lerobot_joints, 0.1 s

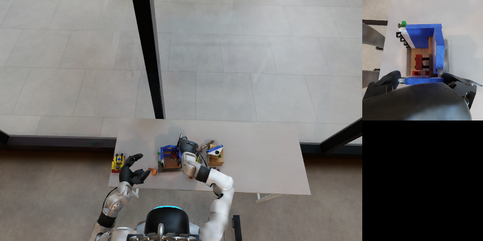R joints -74 -34 70 1 39 70 -19, 354 -32 127, -8 43 -90, 100 7 -5, 68, tips -23 45 131, -27 123 125, -51 43 53. L joints 3 38 -5 -35 -77 26 44, 283 114 220, 54 -78 32, 83 44 -33, 79, tips 22 31 128, 22 118 127, 47 33 51. Camera 31 -30 1110, 45 -1 -89, 0 -100 2
{"right_j1.pos": -73.6, "right_j2.pos": -34.0, "right_j3.pos": 70.1, "right_j4.pos": 1.5, "right_j5.pos": 39.3, "right_j6.pos": 70.3, "right_j7.pos": -19.2, "right_grip.pos": 68, "right_thumb_x.pos": -22.9, "right_thumb_y.pos": 45.5, "right_thumb_z.pos": 131.1, "right_index_x.pos": -27.1, "right_index_y.pos": 122.5, "right_index_z.pos": 125.4, "right_middle_x.pos": -50.7, "right_middle_y.pos": 42.7, "right_middle_z.pos": 53.2, "left_j1.pos": 2.6, "left_j2.pos": 38.1, "left_j3.pos": -4.8, "left_j4.pos": -35.0, "left_j5.pos": -77.1, "left_j6.pos": 25.8, "left_j7.pos": 43.9, "left_grip.pos": 80, "left_thumb_x.pos": 22.4, "left_thumb_y.pos": 31.4, "left_thumb_z.pos": 127.8, "left_index_x.pos": 22.4, "left_index_y.pos": 117.7, "left_index_z.pos": 127.0, "left_middle_x.pos": 47.2, "left_middle_y.pos": 33.2, "left_middle_z.pos": 50.7}

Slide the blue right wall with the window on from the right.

{"right_j1.pos": -73.8, "right_j2.pos": -32.0, "right_j3.pos": 69.5, "right_j4.pos": 2.1, "right_j5.pos": 39.6, "right_j6.pos": 71.1, "right_j7.pos": -19.7, "right_grip.pos": 24, "right_thumb_x.pos": -22.9, "right_thumb_y.pos": 45.5, "right_thumb_z.pos": 131.1, "right_index_x.pos": -27.2, "right_index_y.pos": 123.0, "right_index_z.pos": 125.4, "right_middle_x.pos": -50.7, "right_middle_y.pos": 42.7, "right_middle_z.pos": 53.2, "left_j1.pos": 2.6, "left_j2.pos": 38.1, "left_j3.pos": -4.8, "left_j4.pos": -35.0, "left_j5.pos": -77.1, "left_j6.pos": 25.8, "left_j7.pos": 43.9, "left_grip.pos": 86, "left_thumb_x.pos": 22.4, "left_thumb_y.pos": 31.7, "left_thumb_z.pos": 127.9, "left_index_x.pos": 22.4, "left_index_y.pos": 117.7, "left_index_z.pos": 127.0, "left_middle_x.pos": 47.2, "left_middle_y.pos": 33.2, "left_middle_z.pos": 50.7}
